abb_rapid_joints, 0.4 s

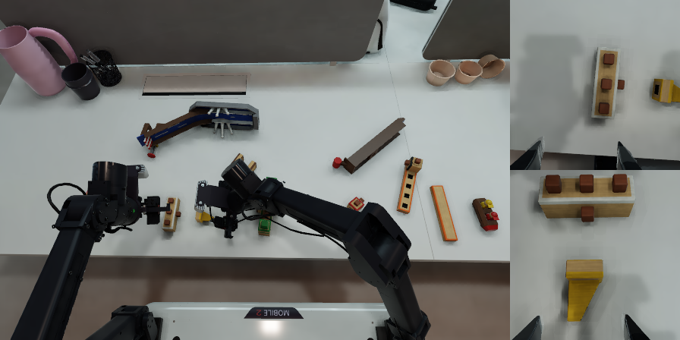R joints 51 123 90 -20 -22 -31, 294 153 58, 3 68 -74, 100 -4 1, 55. L joints 0 65 60 -61 -1 -2, 259 307 157, 36 2 -93, 4 -100 0, 49. Camera 2 7 865, 46 4 -89, 1 -100 -4
T_ROB_R: MoveAbsJ [50.8,122.7,89.8,-20.0,-22.4,-30.8], vmax, fine, tool0;
T_ROB_R: g_MoveTo 55.0;
T_ROB_L: MoveAbsJ [-0.4,65.0,59.7,-60.9,-1.2,-2.1], vmax, fine, tool0;
T_ROB_L: g_MoveTo 48.8;

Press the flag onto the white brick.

T_ROB_R: MoveAbsJ [51.3,124.1,90.5,-18.4,-22.2,-29.8], vmax, fine, tool0;
T_ROB_R: g_MoveTo 54.6;
T_ROB_L: MoveAbsJ [-0.7,65.0,60.2,-60.0,-0.6,-2.2], vmax, fine, tool0;
T_ROB_L: g_MoveTo 49.3;
